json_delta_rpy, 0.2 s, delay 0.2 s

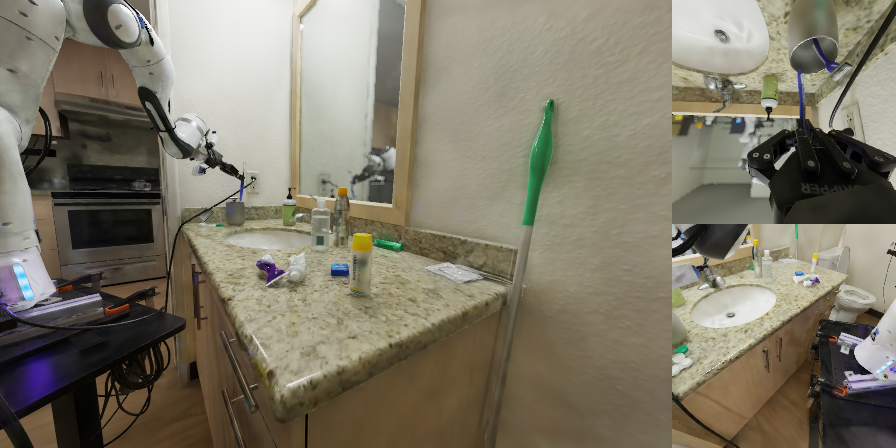R 733 69 222, 74 -40 -54, 47 88 1, 11. Camera -183 -800 200, 91 38 -15, 39 -92 3

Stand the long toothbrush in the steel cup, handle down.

{"arm": {"position": {"x": -3.3, "y": 1.6, "z": -23.8}, "grip": 0.00}}
